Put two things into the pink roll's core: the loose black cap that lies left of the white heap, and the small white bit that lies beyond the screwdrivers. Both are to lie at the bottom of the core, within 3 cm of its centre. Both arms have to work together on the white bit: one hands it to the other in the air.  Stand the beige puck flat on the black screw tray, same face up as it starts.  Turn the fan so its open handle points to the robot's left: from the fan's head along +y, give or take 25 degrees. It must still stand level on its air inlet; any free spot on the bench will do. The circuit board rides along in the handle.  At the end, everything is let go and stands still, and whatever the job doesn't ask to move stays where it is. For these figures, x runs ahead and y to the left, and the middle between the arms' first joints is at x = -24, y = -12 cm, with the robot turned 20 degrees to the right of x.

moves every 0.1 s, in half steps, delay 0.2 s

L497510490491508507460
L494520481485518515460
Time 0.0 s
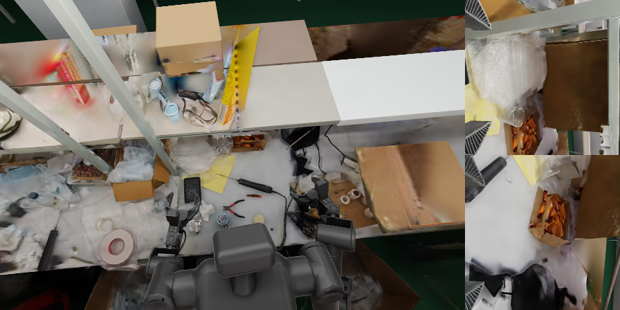C566 R574770337469557576593501537108e584758213 L441769327508526596600502492109e433746179

L487530467476530524460e405464503
L482540456467538531460e384452513
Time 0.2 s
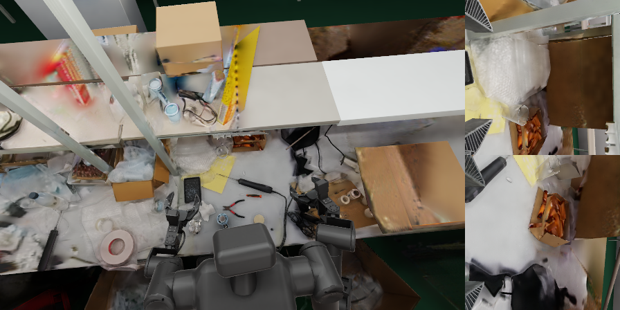C566 R574770337469557576593501537108e584758213 L441771325512532594599506485089e429744179

L478542454464540537460
L478540454464540537461
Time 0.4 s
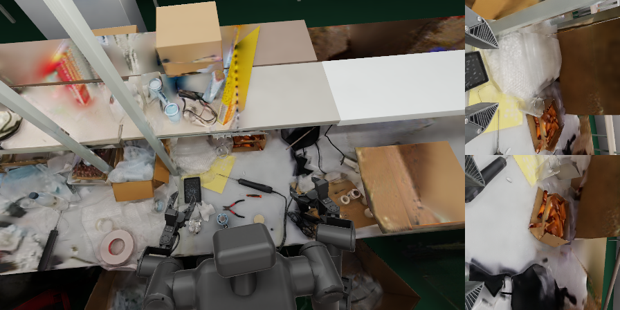C566 R574770337469557576593501537108e584758213 L440776320521544587595513471063e419740180

L480542454465542535474
L480542454465542535487
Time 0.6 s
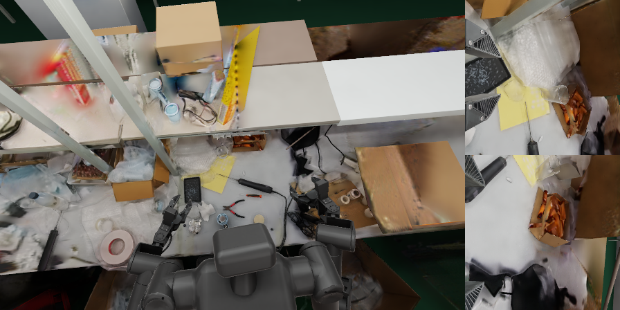C566 R574770337469557576593501537108e584758213 L438780315526558577587519455036e407735184

L480542454463542535500
L482540456465542535500
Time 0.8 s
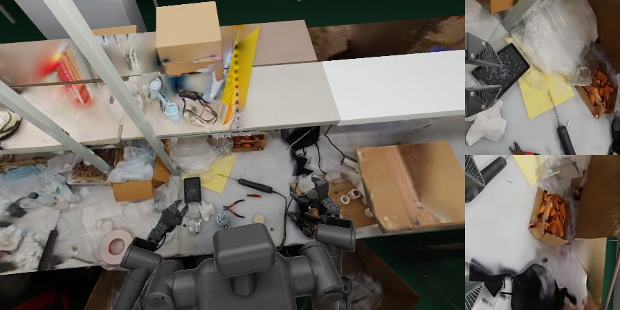C566 R574770337469557576593501537108e584758213 L437784311529568567580522444026e399731188

L483536464467542535500
L483540466465542535500
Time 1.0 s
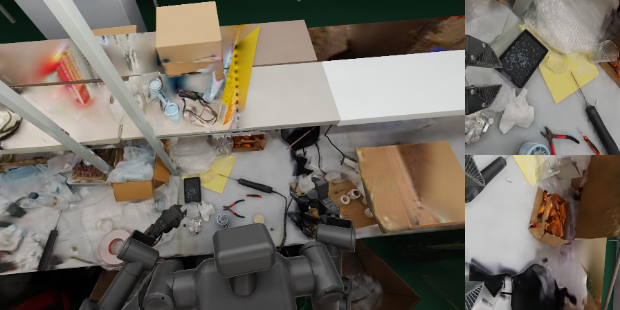C566 R574770337469557576593501537108e584758213 L435789306529580553568522430024e389725197

L482554462465542535500
L476568458465542535500
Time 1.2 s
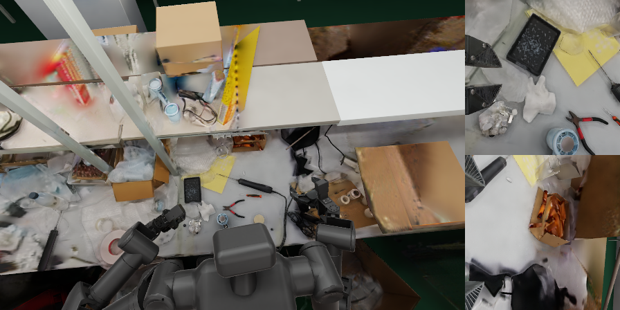C566 R574770337469557576593501537108e584758213 L434794301525591534550518415024e379715213

L475572463467536531500e505536575
L487576469469534527500e522578560
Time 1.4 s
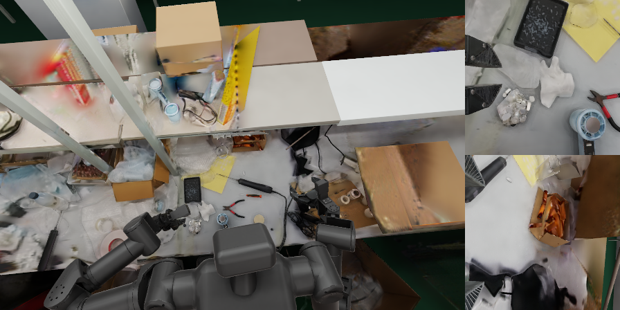C566 R574770337469557576593501537108e584758213 L433798298520595524540514409024e376711222

L494570475474530524500e523572554
L498558480478526520500e521558550
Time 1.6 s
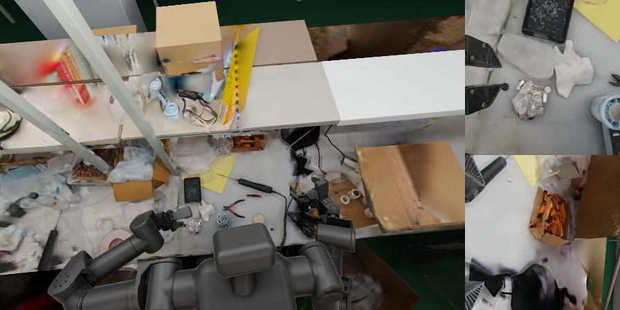C566 R574770337469557576593501537108e584758213 L430805294513598512529508405024e376714228

L501532490487516511500e513532531
L502510500496504504500
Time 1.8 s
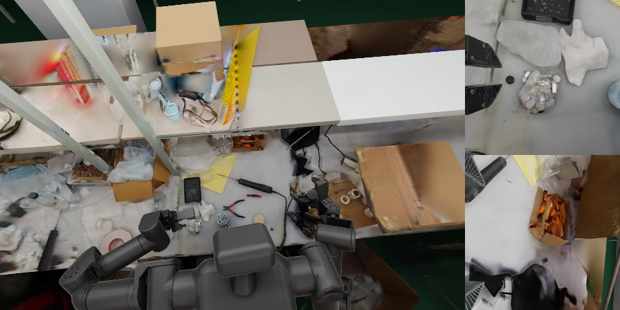C566 R574770337469557576593501537108e584758213 L429811292506600503520501402024e378719232

L500500504
hold
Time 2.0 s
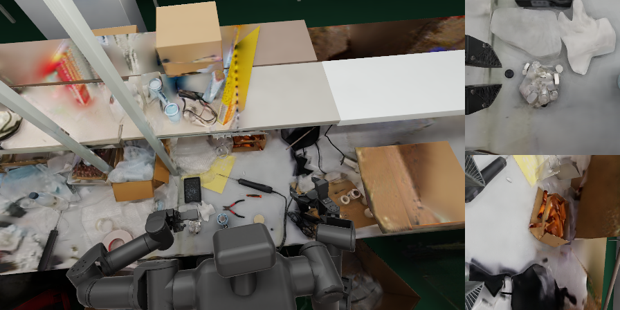C566 R574770337469557576593501537108e584758213 L430812291505600501518500402024e379721234

hold
hold
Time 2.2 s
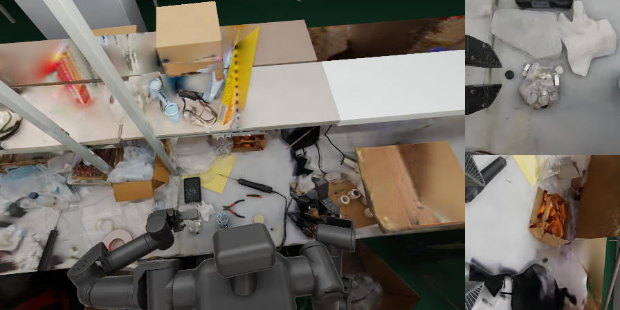C566 R574770337469557576593501537108e584758213 L430813292505600501518500402024e379722234

L504514502
L506530503
L508542501
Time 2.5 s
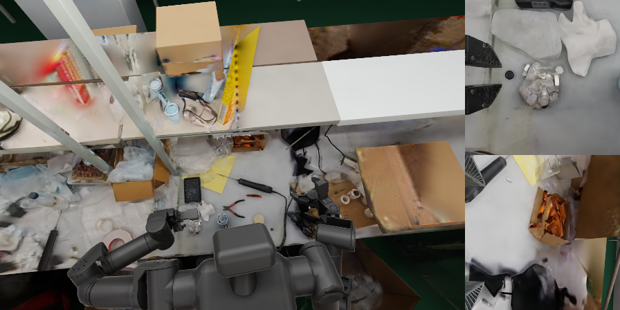C566 R574770337469557576593501537108e584758213 L430813292505600501518500402024e379722234

L506546501
L504538496
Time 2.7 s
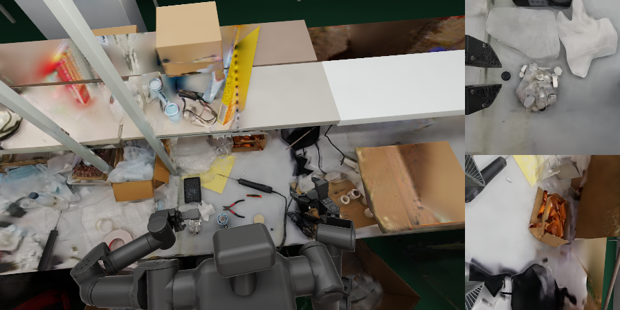C566 R574770337469557576593501537108e584758213 L430817293505600501518500402024e381725234

L503528494
L500514496
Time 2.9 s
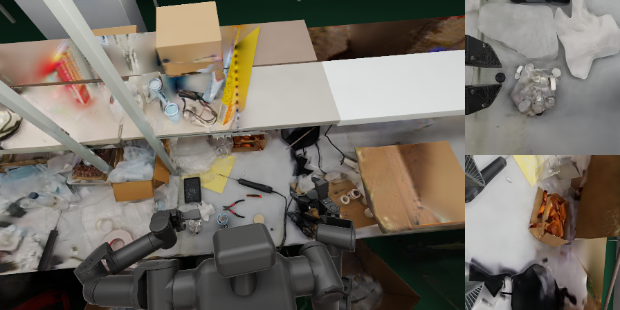C566 R574770337469557576593501537108e584758213 L431821293505600501518500402024e382727234

L500506496
hold
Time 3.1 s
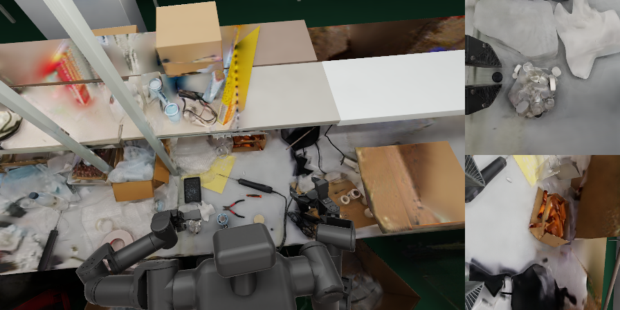C566 R574770337469557576593501537108e584758213 L431823293505600501518500402024e382728234

hold
hold
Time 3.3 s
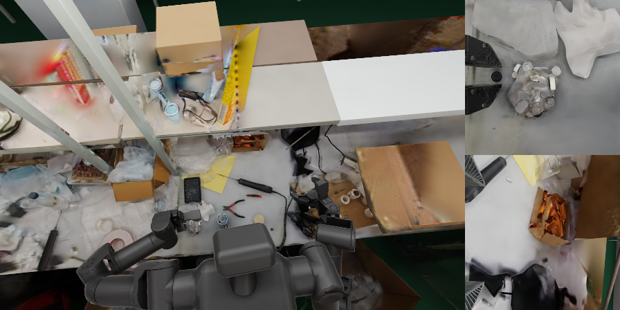C566 R574770337469557576593501537108e584758213 L431823293505600501518500402024e382728234

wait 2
L502502500
L502504500
L502506500
L500504500
L500504500
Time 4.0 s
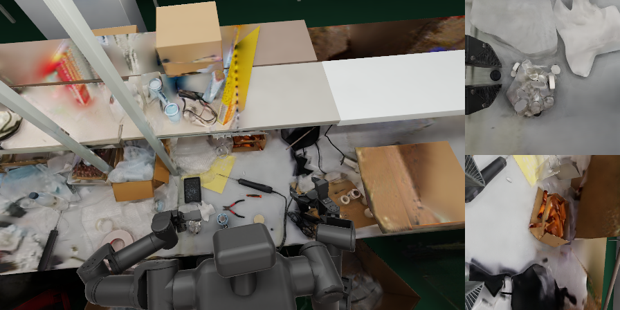C566 R574770337469557576593501537108e584758213 L431823292505600501518500402024e382728234

hold
L500504500
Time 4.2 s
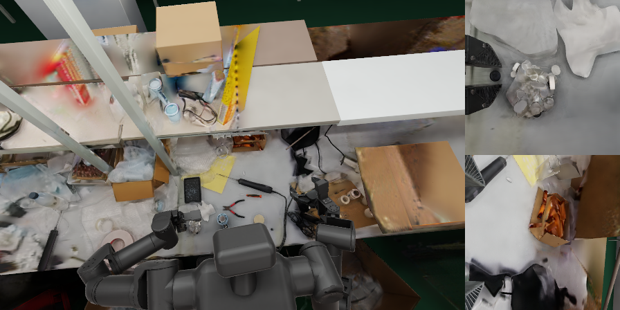C566 R574770337469557576593501537108e584758213 L431824292505600501518500402024e382728234

L502504500
L502504498
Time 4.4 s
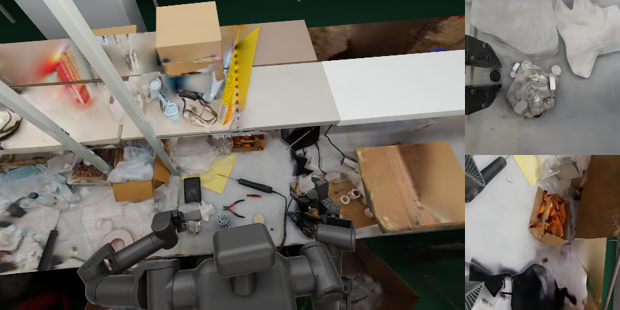C566 R574770337469557576593501537108e584758213 L431824293505600501518500402024e382729234

L502504498
L500504500
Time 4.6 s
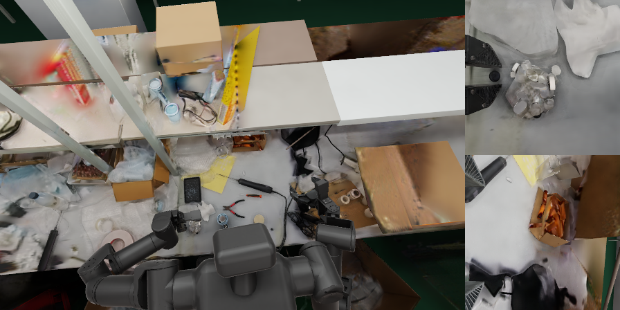C566 R574770337469557576593501537108e584758213 L431824292505600501518500402024e383729234

L500504500
L500504500
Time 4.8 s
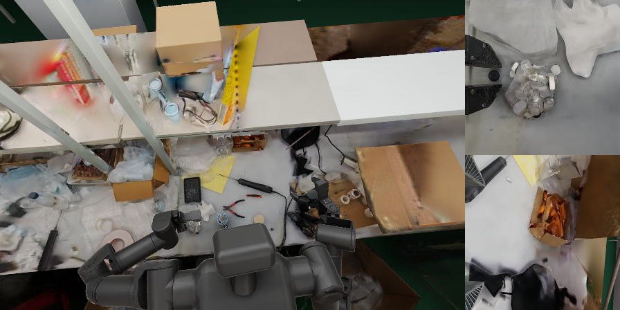C566 R574770337469557576593501537108e584758213 L431825292505600501518500402024e383729234

L500500500
hold
L500498500
L500496500
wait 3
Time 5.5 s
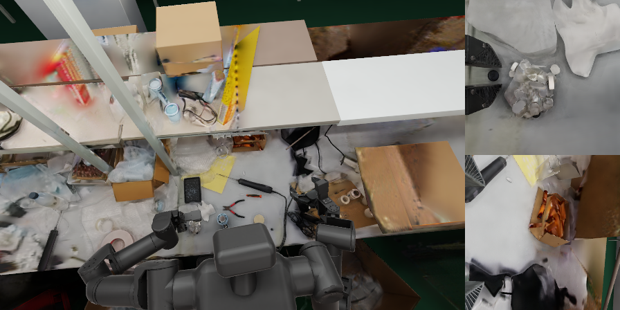C566 R574770337469557576593501537108e584758213 L431824292505600501518500402024e383729234

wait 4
R484508502498502500460 L498500500500500500485
R469516505496504500460 L496500500502500500485
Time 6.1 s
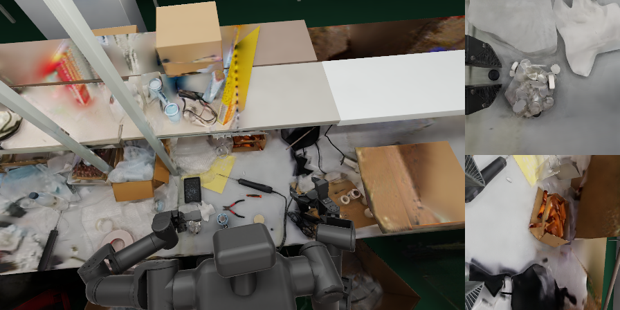C566 R574770337469557576593501537108e583758214 L431824292505600501518500402024e383729234

R439524510494506499460 L498500500502500500489
R422530515494510499460 L500502496
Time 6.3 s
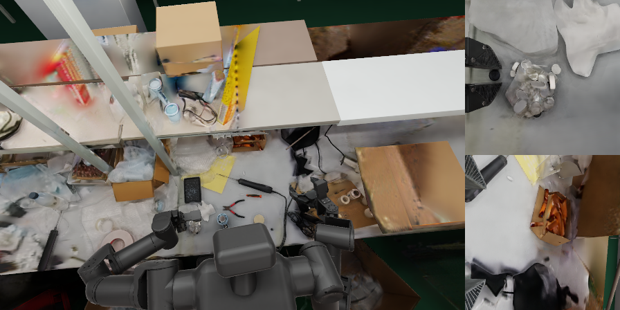C566 R572772337471559576594501535088e582759215 L431824293505600502518501402014e382728234

R406530517494508501460 L498474496
R406532515492508501465e460520540 L497446494
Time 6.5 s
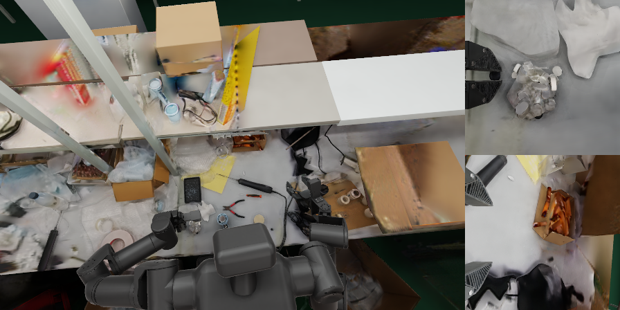C566 R567776339476561575595500530062e579761217 L431824293505600502518501402014e382728234

R406532517492506499477e456520540 L477406492500500500504
R410534515492506499490 L463380490
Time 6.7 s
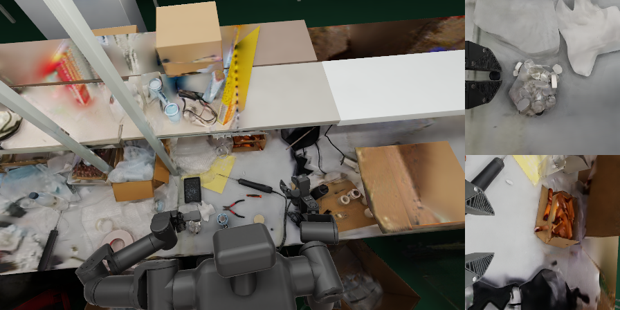C566 R558779340479564574597501526036e575763221 L430819291505600501518500402014e380724234

R406534515494508501500 L423408483502476502500
R408534515492510501500 L398448472502454502500
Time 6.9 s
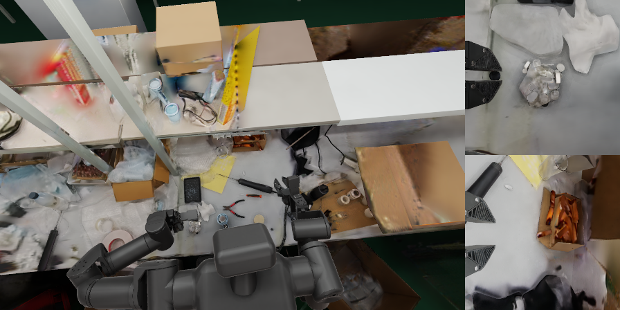C566 R550783342482566573597500523027e569765225 L427807290505600500518499402014e377715232

R408536515492508501500 L371474458500444504500e486296495
R451518511 L398478472500458504500e496340500
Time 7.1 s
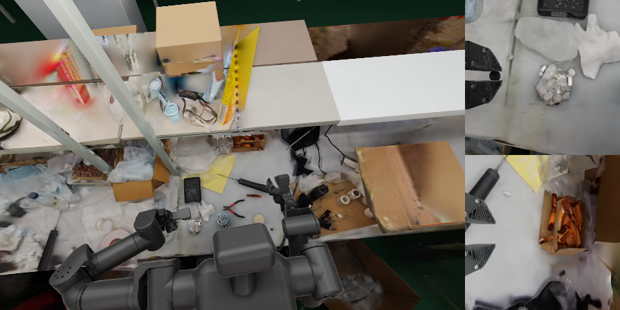C566 R544786343485567572598501520027e565766227 L422803289506600501526500404014e374706231

R455522510494506499500 L372478470502446504500e513342491
R438530514492510497500 L354482468501444506500
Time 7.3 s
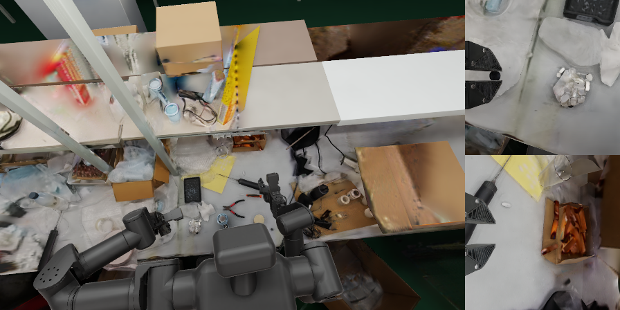C566 R536789344486569571598501518027e562766230 L414802285506600501539498408014e373692230

R420538518492510499500 L346490453497442506500
R420540518490512497500 L356492452498444504500
